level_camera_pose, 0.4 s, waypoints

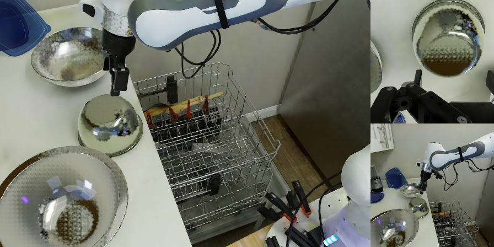R -184 571 578, -30 95 -3, 33 7 -94, 85. Camera 759, 0 79 62, 100 0 0
R454643394470595497533507406085

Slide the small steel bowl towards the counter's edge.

R456647395476597491533500406086
